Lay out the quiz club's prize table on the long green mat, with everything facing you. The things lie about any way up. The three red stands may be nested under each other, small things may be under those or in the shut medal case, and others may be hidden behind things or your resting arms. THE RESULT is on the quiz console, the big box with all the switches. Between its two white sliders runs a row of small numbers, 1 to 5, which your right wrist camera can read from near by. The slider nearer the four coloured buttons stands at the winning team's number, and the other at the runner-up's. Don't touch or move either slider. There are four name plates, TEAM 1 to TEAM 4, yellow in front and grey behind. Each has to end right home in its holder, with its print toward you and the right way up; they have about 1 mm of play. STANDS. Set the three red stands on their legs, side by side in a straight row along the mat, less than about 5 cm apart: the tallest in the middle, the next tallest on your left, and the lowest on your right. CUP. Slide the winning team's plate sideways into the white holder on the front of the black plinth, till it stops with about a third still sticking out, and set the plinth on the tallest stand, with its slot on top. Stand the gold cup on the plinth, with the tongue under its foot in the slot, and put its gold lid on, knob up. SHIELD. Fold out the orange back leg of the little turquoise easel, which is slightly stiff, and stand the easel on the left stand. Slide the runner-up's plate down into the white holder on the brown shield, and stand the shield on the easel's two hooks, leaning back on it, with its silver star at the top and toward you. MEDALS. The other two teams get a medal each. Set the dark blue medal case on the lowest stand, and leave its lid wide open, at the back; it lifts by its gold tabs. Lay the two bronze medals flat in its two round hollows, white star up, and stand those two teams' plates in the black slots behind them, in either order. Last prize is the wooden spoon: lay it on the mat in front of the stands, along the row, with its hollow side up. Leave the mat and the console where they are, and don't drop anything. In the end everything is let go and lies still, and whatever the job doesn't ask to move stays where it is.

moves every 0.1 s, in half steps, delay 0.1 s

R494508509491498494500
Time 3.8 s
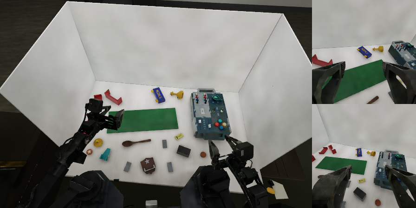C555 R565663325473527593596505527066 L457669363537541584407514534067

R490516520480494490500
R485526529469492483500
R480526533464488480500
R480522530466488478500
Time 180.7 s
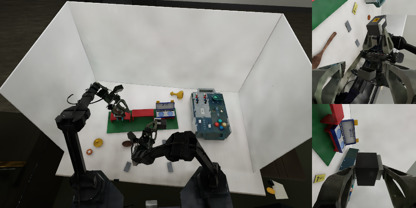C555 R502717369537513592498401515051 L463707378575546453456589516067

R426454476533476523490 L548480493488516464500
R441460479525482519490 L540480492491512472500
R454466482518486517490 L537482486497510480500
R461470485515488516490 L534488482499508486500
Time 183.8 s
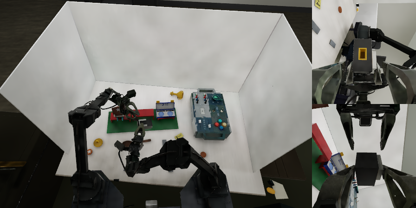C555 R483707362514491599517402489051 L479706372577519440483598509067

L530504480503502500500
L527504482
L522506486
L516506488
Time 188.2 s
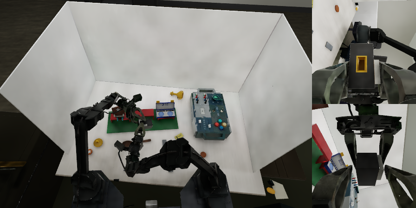C555 R483707362514491599518402489064 L488708365577519439483598510051

R496504465
R494506462
R494506466
R495506474
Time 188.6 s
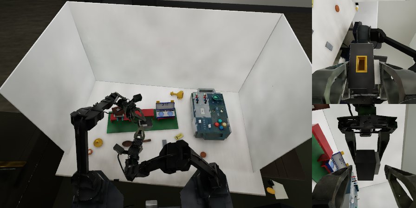C555 R483707357514491599518402489064 L488708365577519439483598510051

R497508477
R497508480
R496510478
R496512478
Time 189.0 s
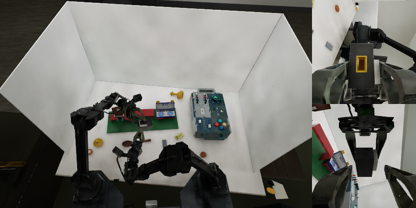C555 R483707354514491599518402489064 L488708365577519439483598510051

R497510482
R496508488
R497508492
R498508494
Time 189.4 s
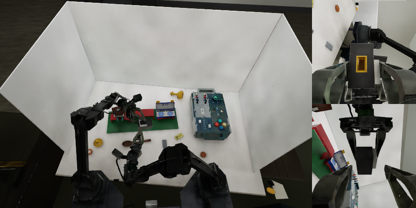C555 R482707352514491599518402489064 L488708365577519439483598510051

R499508496
R499508496
R499506498
R499504498
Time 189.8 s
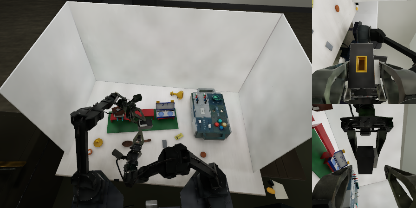C555 R482708351514491599517402489064 L488708365577519439483598510051

hold
hold
L500510510513498500490
L502520519526498501490
L503528528540498500490
